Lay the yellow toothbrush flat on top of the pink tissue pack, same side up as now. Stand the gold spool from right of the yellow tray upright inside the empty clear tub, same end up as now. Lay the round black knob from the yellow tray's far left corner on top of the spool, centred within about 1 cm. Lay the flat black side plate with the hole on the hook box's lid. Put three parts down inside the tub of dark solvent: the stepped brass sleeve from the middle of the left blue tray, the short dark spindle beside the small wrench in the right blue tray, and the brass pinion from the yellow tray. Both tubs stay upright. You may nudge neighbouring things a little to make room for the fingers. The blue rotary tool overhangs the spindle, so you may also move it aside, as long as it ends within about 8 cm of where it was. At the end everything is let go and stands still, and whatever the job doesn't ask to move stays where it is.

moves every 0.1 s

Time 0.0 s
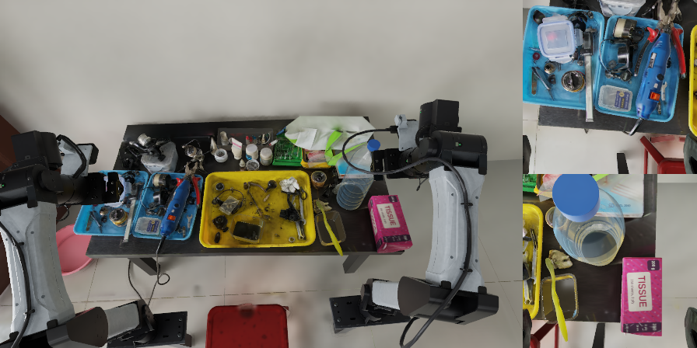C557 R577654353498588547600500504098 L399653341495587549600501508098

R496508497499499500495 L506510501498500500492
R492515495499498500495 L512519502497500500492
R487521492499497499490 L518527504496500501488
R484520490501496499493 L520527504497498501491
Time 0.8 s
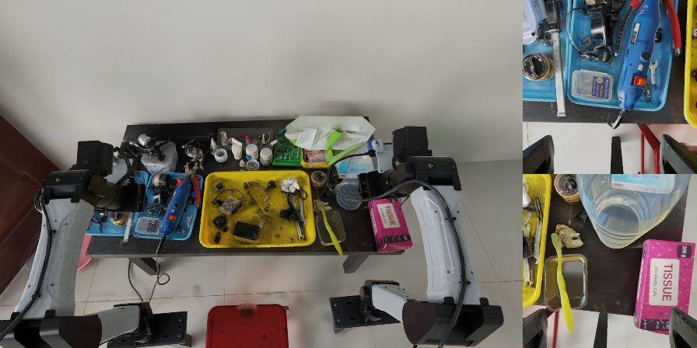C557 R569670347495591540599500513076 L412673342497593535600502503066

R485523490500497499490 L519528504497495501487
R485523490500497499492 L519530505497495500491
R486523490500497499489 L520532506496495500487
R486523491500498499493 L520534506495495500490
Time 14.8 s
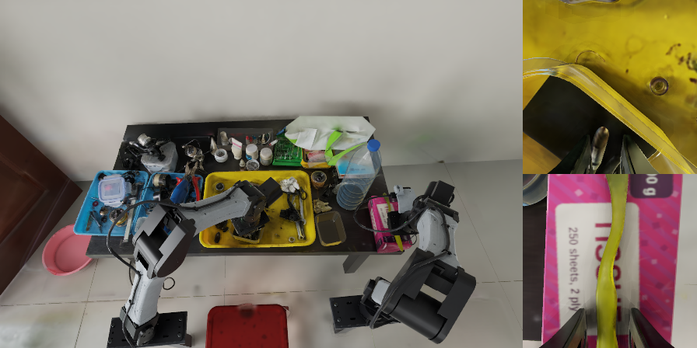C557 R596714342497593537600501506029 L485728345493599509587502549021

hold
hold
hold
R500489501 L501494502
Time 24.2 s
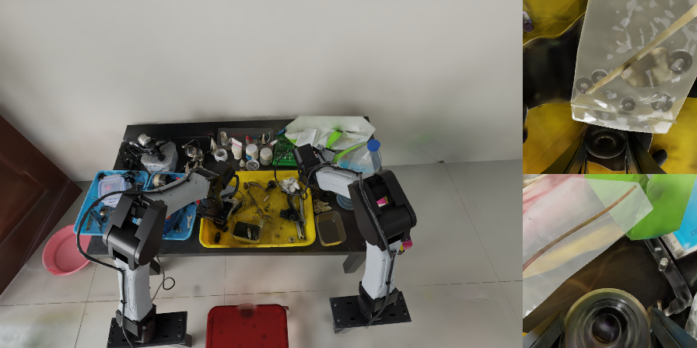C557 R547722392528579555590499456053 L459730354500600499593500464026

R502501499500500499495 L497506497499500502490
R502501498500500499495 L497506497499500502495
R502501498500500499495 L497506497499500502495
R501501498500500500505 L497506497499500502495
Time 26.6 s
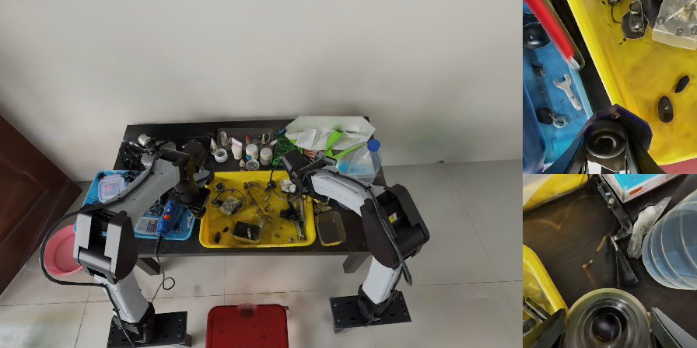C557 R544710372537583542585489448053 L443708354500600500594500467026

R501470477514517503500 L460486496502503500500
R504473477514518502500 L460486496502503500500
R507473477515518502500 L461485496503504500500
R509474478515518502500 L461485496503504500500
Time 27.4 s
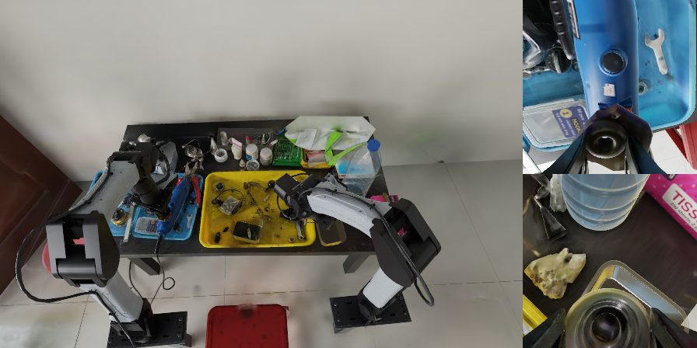C557 R548708349549581532568488427053 L415708352500600497595499467026

R511487483515515502500 L461487495503504500500
R509496488514513502500 L463494496502504501500
R506503493513511502500 L466500497502504501500
R503508501513507502500 L476510498502504501500
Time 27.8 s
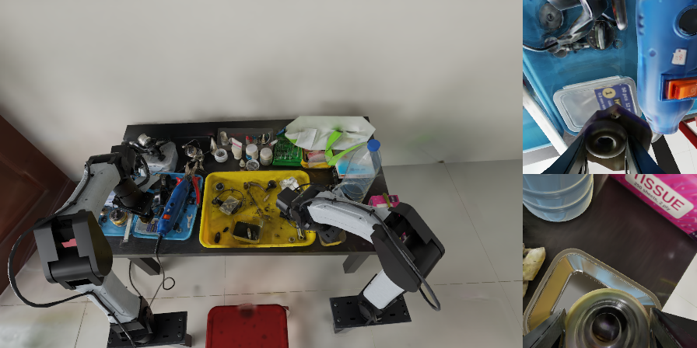C557 R551713342553580528559489420053 L403709350501600496594498467026

R500508507512505502500 L484516500502503501500
R499506509511503501500 L491518501501503501500
R499500510509502500500 L495511500
R499499510509501499500 L497509501
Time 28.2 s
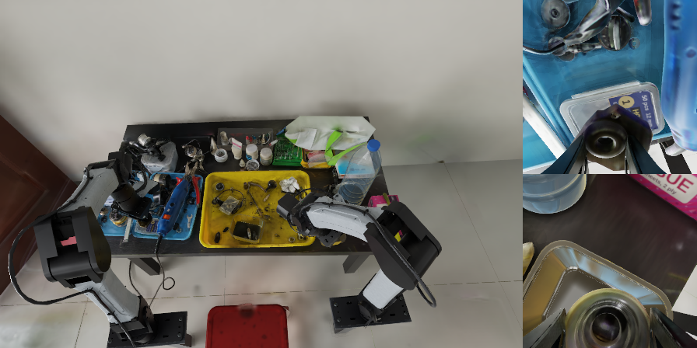C557 R552718341552580529557492418053 L401715350501600496594498465026

R498498511509501500500 L497507502
R499499511508501499500 L497509502
R499498511508500499500 L498508501
R498497512509500500500 L498507501
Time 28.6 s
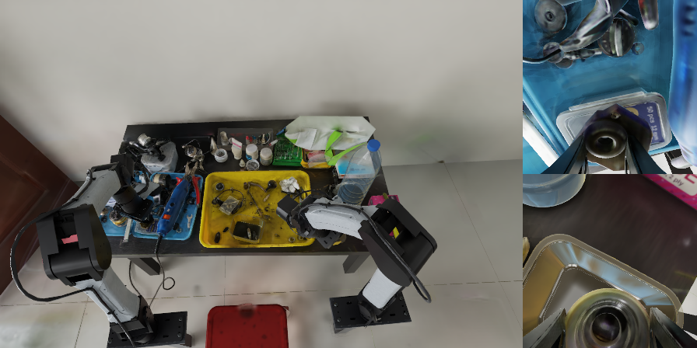C557 R552721341552580529557493418053 L401719351501600497593498464026

R499496511509500500500 L498506501
R499497511508500500500 L497506501
R499499509507501500500 L497505502
R498499508506501500500 L498502502
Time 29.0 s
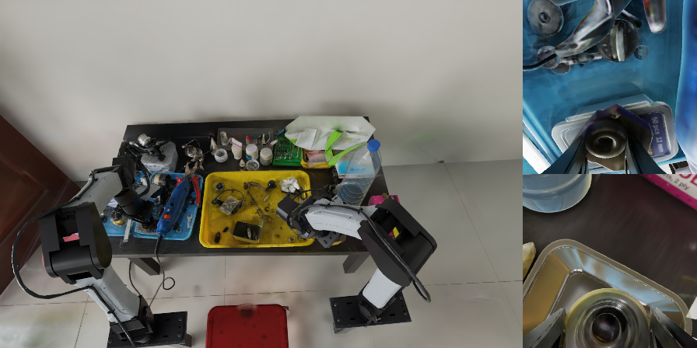C557 R552721342553579532557495418053 L401722351501600496593498464026

R498499507505501500500 L498499501
R498498506504501501500 L498497501
R498498506504501501500 L498497501
R498499506504501501500 L498497501
R498498506504501501500 L498497501
R498498506504501501500 L498497501
R498498506504501501500 L498497501
R498498506504501501500 L498497501
R498498506504501501500 L498497501
R498498506504501501500 L498498501
R498498506504501501500 L498498501
R498498506504501501500 L499498501
R498498506504501501500 L500498501
R498498506504501501500 L500498501
R498498506504501501500 L500498501
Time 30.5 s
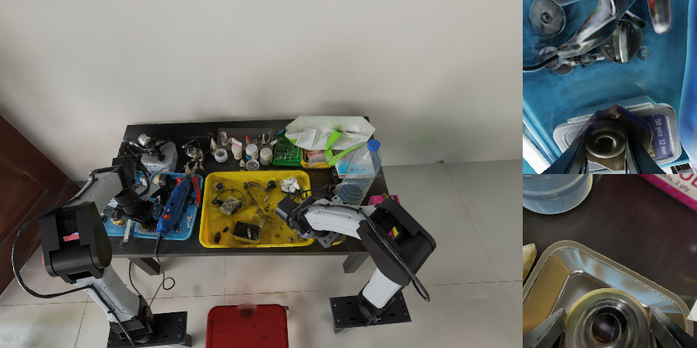C557 R552721343553578532557495418053 L400722351500600497593498464026

R498498506504501501500 L500498501
R498498506504501501500 L500498501
R498498506504501501500 L501498501
R498498506504501501500
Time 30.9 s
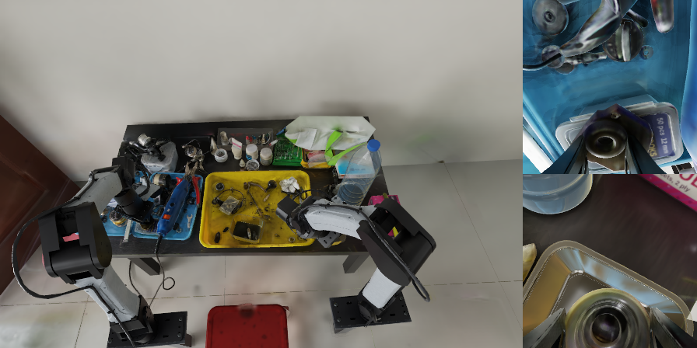C557 R552721343553578532557495418053 L400722351500600497593499464026

R498498506504501501500
R498498506504501501500
R498498506504501501500
R498498506504501501514 L501499500500500500514
R498498506504501501513 L501499500500500500509
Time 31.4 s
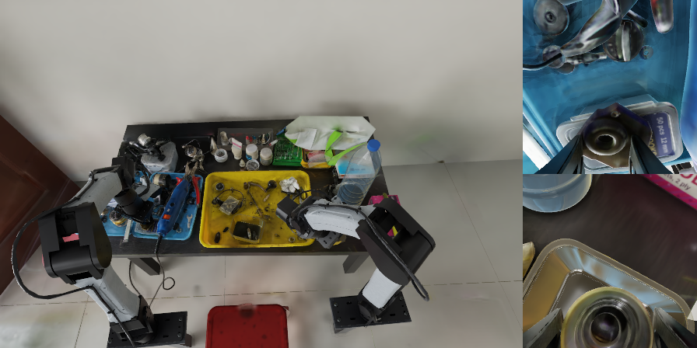C557 R552722342553578532557494418061 L400721351500600497593499464034

R498497506505501501509
R498494507505501501500
R499494506505501501500
R499494505504501500500
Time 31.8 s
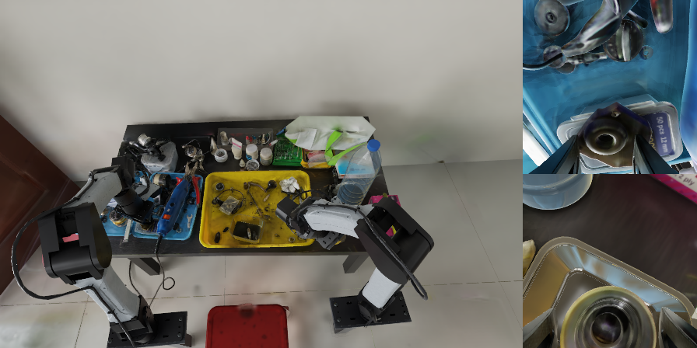C557 R551722343553579532557496418065 L400721351500600497593499464035

R499494505504500500500
R497483510503500500500 L500495503
R495473514 L499489505
R493461515503499502500 L499479509
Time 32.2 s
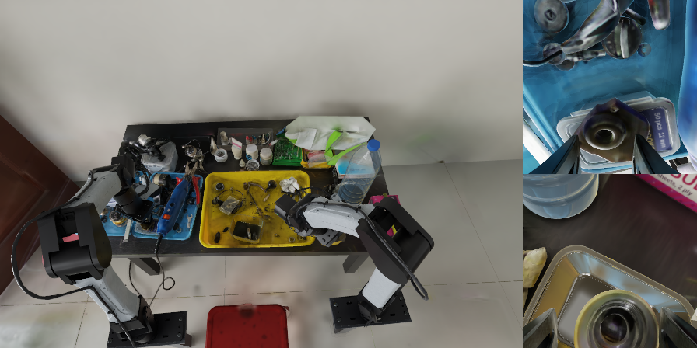C557 R551718345554578533556496417065 L400720351500600496593499464035

R493456512503499502500 L498472512
R487461512501494502500 L498471511
R478469514500489502500 L498471509
R469480516498482501496 L495474507
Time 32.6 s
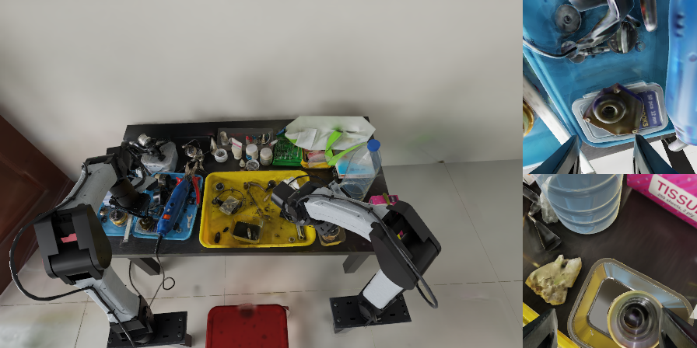C557 R546708348550578537560499420065 L400711352500600496593498464035

R463487516496478500500 L492475508504500500500
R458493516495475500495 L485480509504499500500
R455498517494474499500 L479484509504499499500
R455502516493473499500 L475489509504499499500
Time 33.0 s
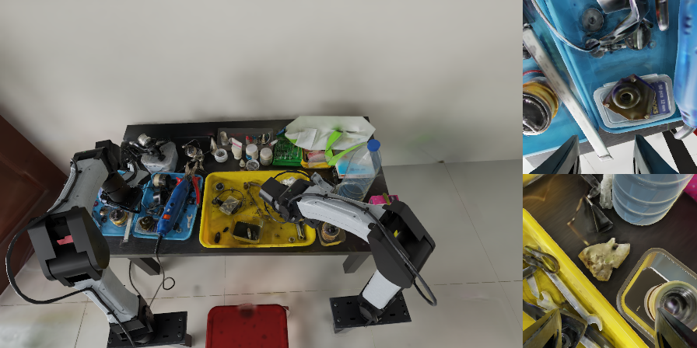C557 R535705354540579547576499435060 L395706354499600499594500466035

R454502515492473499500 L474494509504499498500
R454502515492472498495 L475498509503500498500
R453502515492472498495 L476501509502500497500
R453503514492471498495 L476504510501500497500
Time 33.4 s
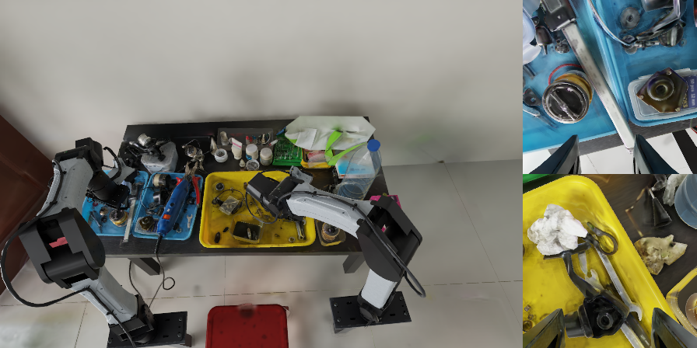C557 R521705359528581552590497456055 L386703356499600504595502468035

R453502514492471499500 L476507509500500496500
R452502513492471499495 L476508509501500496500
R451503513492471499500 L476507509501500496500
R450503513492471499500 L476507509501500496504
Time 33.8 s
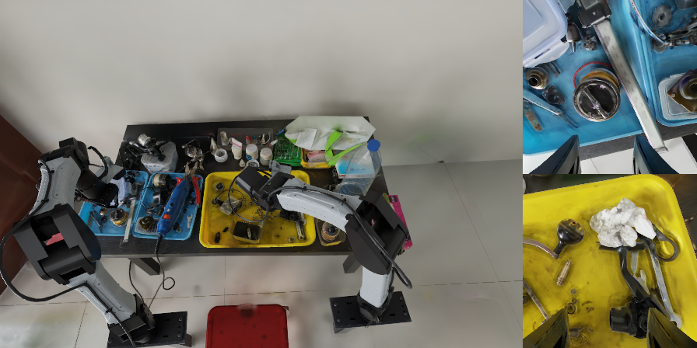C557 R508705365516583553598495480051 L378703357500600506595502470036

R450504512492470499500 L476507510501500496500
R450503512493470500495 L476508510501500496500
R449503512493470500495 L475508510501500496500
R449503512493470500495 L476510509501500496500
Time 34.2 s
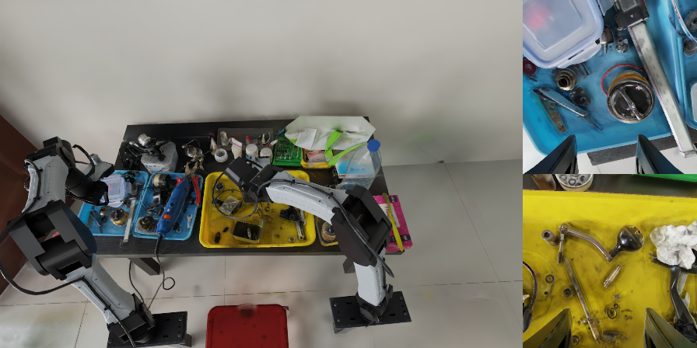C557 R495705370503586551600494505046 L369702360500600509596503471039

R448504512493470500500 L476512509502500496500
R449504511493470500495 L477516509501500496500
R450504510493470500500 L478518509501500495500
R452507509493470500500 L480522511501500496500
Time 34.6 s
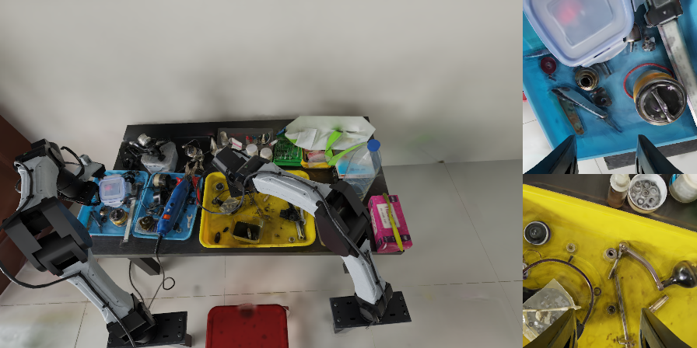C557 R480705375490588547595495530041 L362705361502599510596501473039

R452509510493470501500 L482525511502501496500
R455515511493473501500 L485529512502501497500
R457520511494474501500 L488531511502500497500
R464525510494479501495 L493532509500500496500
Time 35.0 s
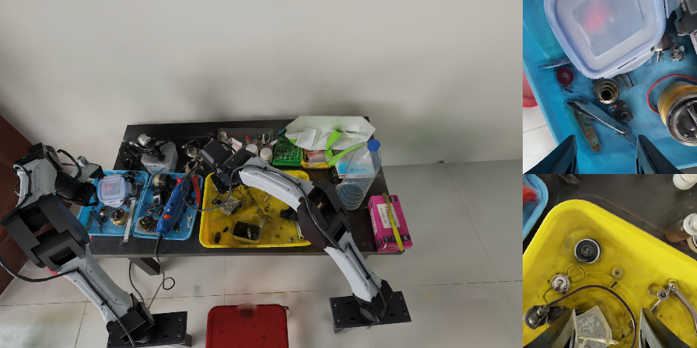C557 R467708380479589540585497552040 L357710364501599514596503473039

R472527508495483500495 L498533504499500495500
R479524507496488501500 L500533502498500495500
R486517504496491501500 L502528499498500495500
R490514504497493501500 L502527498497500495500
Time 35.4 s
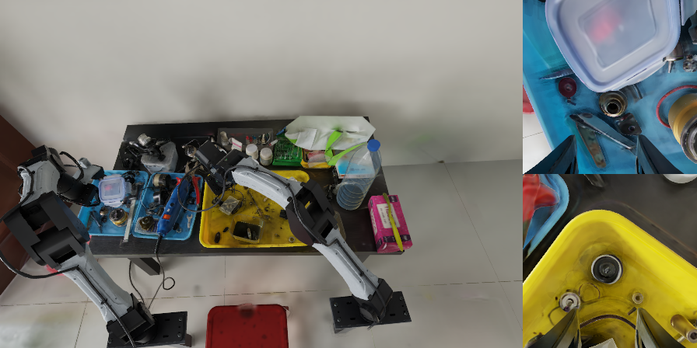C557 R461715382477590536580497560037 L356714366501599515596503473039

R491513504497495501500 L503526498497500495500
R492515504497496501500 L502527498497500496500
R493517503496496501500 L503527498497500495500
R494517502496496501500 L503526498497500495500
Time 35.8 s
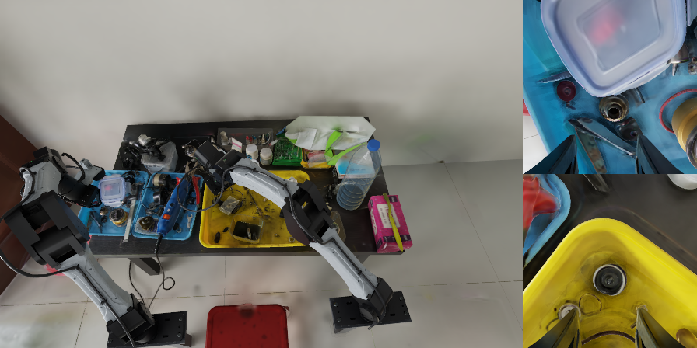C557 R459718383476590536579497561037 L356716366501599515596503473039

R494515502497496501500 L504526498497500495500
R494513502497496502500 L504525497497500496500
R493513502497497502500 L504525497497500496500
R493510503498497502500 L504523497497500495500
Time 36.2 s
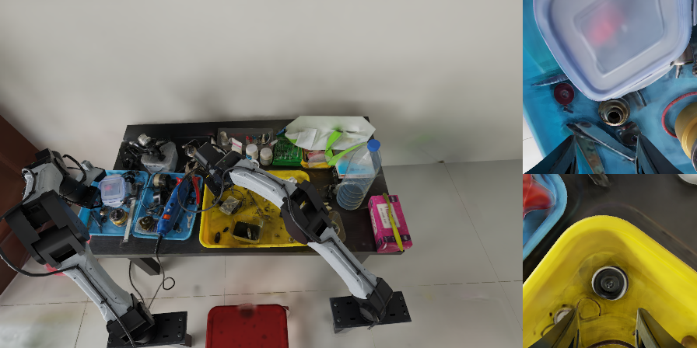C557 R459720384477591535579497562037 L356718366501599515596503473039

R493508502498497502500 L504521498497500495500
R494506501498497502500 L504521498497500496500
R495505501498497502500 L504520498497500496500
R495505501498497502500 L504519498497500496500
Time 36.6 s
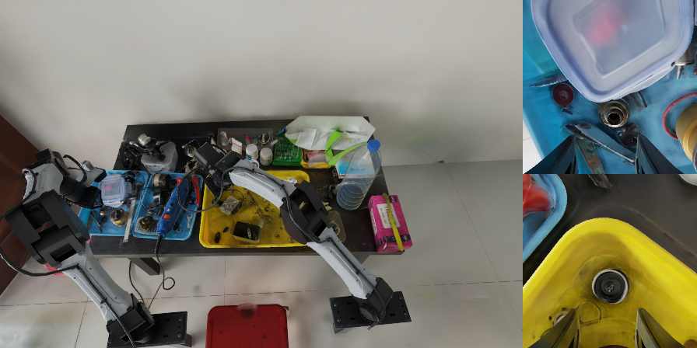C557 R459721384476591535579497562037 L356719366502599514596502473039

R495505500498497502500 L504519497497500496500
R496505500498497502500 L503516498498500496500
R498505500 L502509499
R498502500 L501503500
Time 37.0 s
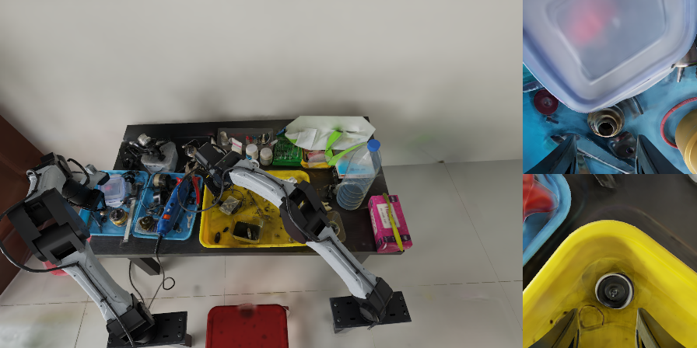C557 R458722384474591533577499563037 L357723366505599512596499472039

hold
hold
hold
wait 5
R503503503 L498509499
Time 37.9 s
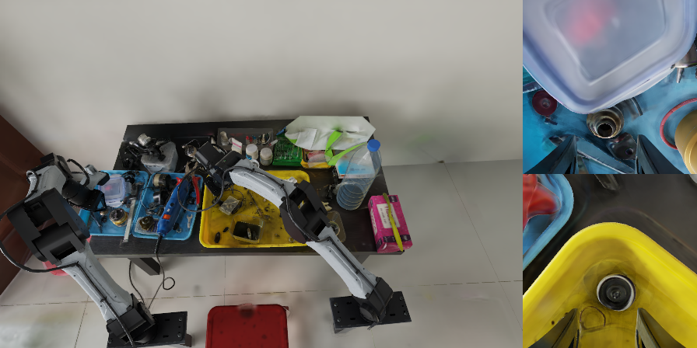C557 R458722384473591533577500564037 L357724366505599513596498473039

R505504506 L498517499
R506505505 L499516497
R504511506 L501517498
R501516505 L501517500
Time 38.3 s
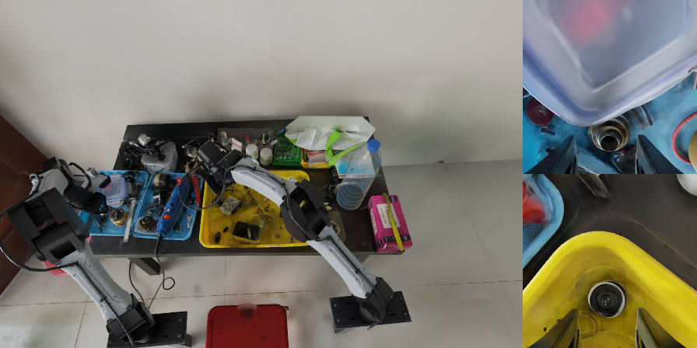C557 R458723386473590534577499564037 L356728366505599514596499473039

R499518503 L501516501
R498513504 L502513500
R497505506 L502509500
R496501506 L502506500
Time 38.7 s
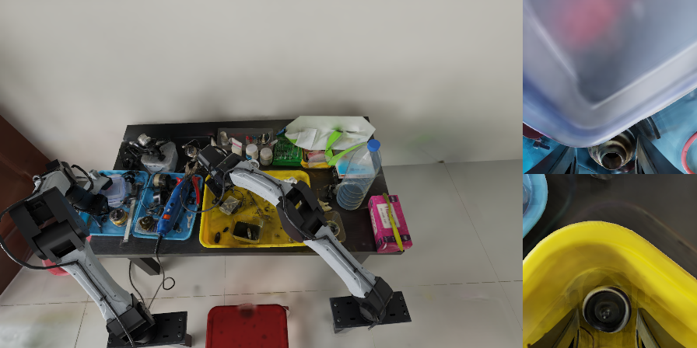C557 R458729387475591532577499564037 L356731366505599513596499473039

R496502506 L502506500
R498503505 L502506500
R498504504 L502506500
R499503504 L503505499
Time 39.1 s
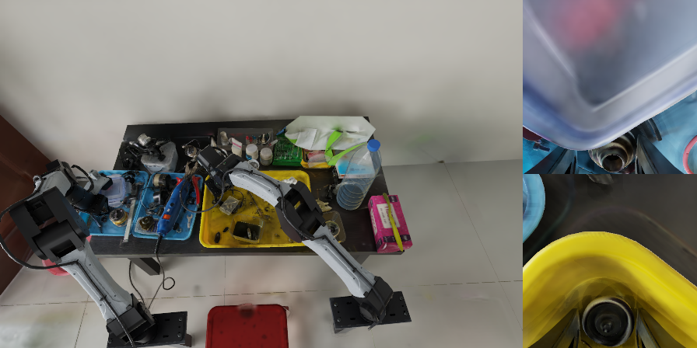C557 R457730388474591532577499564037 L356732366505599513596499473039

R499501504 L503505499
R500500504 L503505499
R500500503 L503505499
R500499503 L503505499
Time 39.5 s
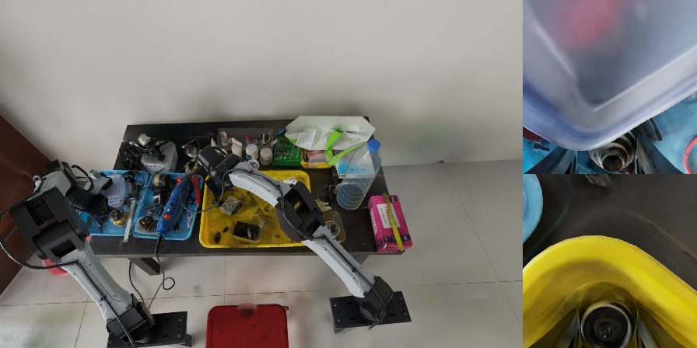C557 R457731388474591532577499564037 L356732366505599514596499473039

R500499502 L503505499
R500499502 L502505499
L502505499
L503505499
L503505499
R500499501500500500495 L503505499499501499495
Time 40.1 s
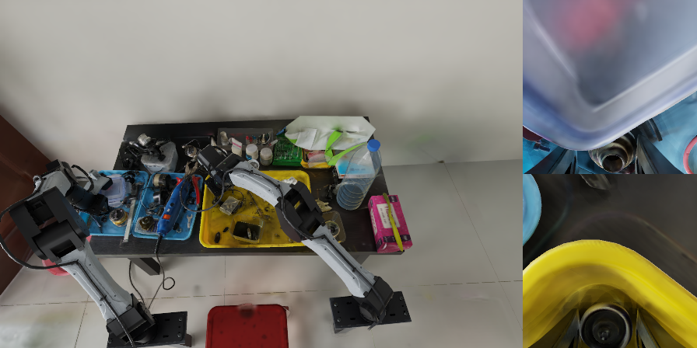C557 R457730389474591533577499564036 L356732366504599514596499473038

R500500500500500500495 L502505499499501499495
R501500500500501499490 L503505499498501499490
R501501499499501499490 L503505498498500499490
R501501499499500499490 L503504498498500499490
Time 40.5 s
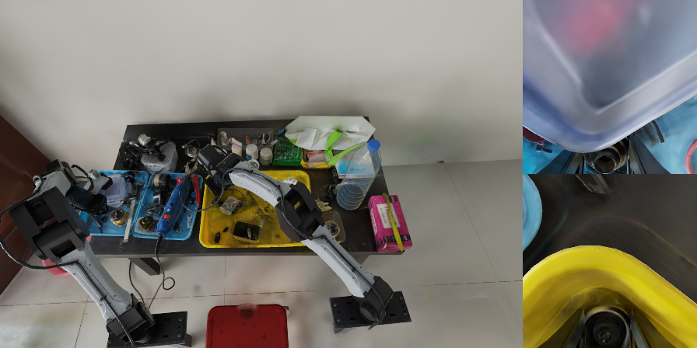C557 R457730389474591533577499564030 L356732366504599514596500473029

R500501499499500500495 L503505498498500499490
R500501499500500500495 L503505498498501499495
R501501499500500500495 L503505498498501499495
R501501499500500500505 L503504498498500499495
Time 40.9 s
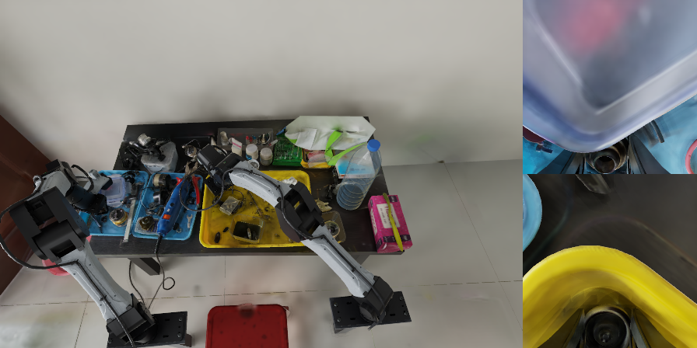C557 R457730389474591533577499564030 L356732366504599514596500473029

R501501499 L503505498498500499505
R501501498 L503504498
R502501498 L503504498
R502501498 L503504498
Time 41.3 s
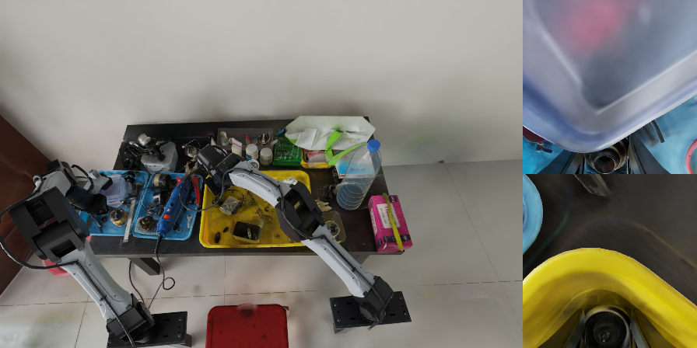C557 R456730389473590533577500564030 L356732366504599514596500473029

R502501498 L503504498
R502501498 L503504498
R502501498 L503504498
R502493498 L501494501500501501500
R501485498501500501500 L500484503503501502500
R501474499503500502500 L499469500503500502500
R501464499504500503500 L499455498502500502500
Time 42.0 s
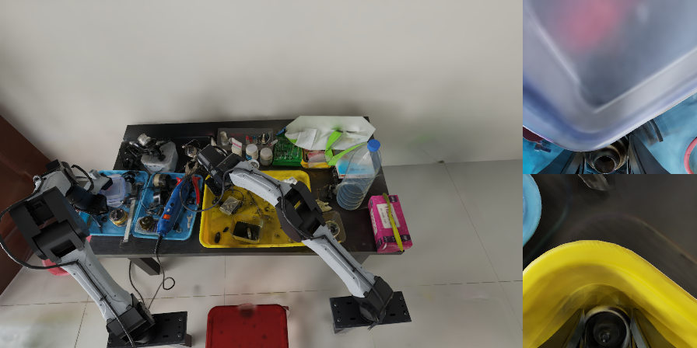C557 R457730388474591532577499564030 L357731365506599512596498473029

R502454498505500504500 L498436497504500503500
R503444497506500505500 L492418504508500506500
R500447499506500505500 L488425510511500508500
R503444496506500505500 L496433509511500508500
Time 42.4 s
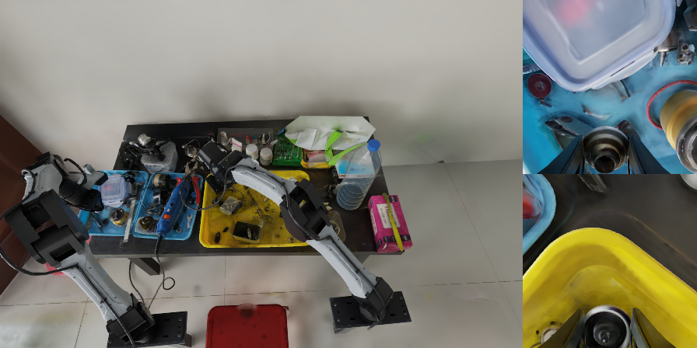C557 R459723387473590533577500564030 L358719363507599511596496473029

R510447490505500504500 L509443501508500506500
R516451486504501503500 L522451498506499505500
R517451487505501504500 L531457498507498505500
R520457488505501504500 L541468497505498504500
